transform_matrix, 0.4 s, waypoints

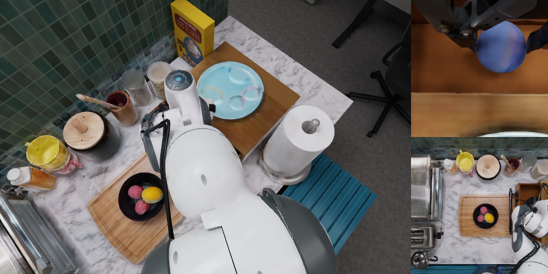R 505 -268 72, -1 -1 -100, 100 0 -1, 77. Camera 226 -72 943, 25 -25 -93, -72 -69 0
matrix: -0.001 1.000 -0.007 0.505 1.000 0.001 -0.008 -0.268 -0.008 -0.007 -1.000 0.072; gripper: 0.077

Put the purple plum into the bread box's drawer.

matrix: -0.005 1.000 -0.003 0.509 1.000 0.005 0.001 -0.268 0.001 -0.003 -1.000 0.057; gripper: 0.037
